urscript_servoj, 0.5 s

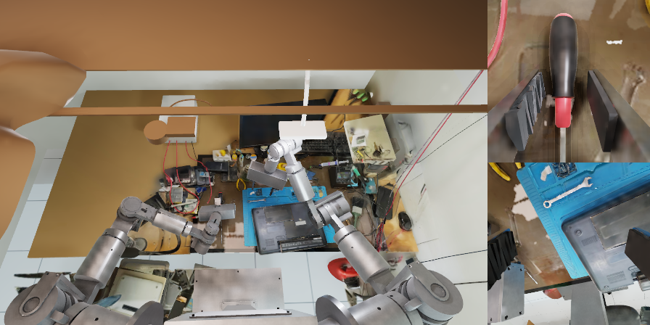R joints 158 -92 -105 -53 18 126 54, 495 -116 180, -12 10 -99, -35 -94 -5, 80. L joints 22 81 27 -91 -30 82 -123, 489 87 18, 62 -6 -79, 3 -99 10, 31. Camera 69 5 1269, 46 -3 -89, -3 -100 2
servoj([2.7588, -1.6030, -1.8282, -0.9233, 0.3097, 2.2023, 0.9457]) # right
rq_move(43) # right
servoj([0.3847, 1.4095, 0.4742, -1.5871, -0.5234, 1.4251, -2.1541]) # left
rq_move(172) # left

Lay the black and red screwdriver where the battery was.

rq_move(42) # right
servoj([0.3608, 1.4051, 0.4556, -1.6256, -0.5443, 1.4568, -2.1474]) # left
rq_move(144) # left
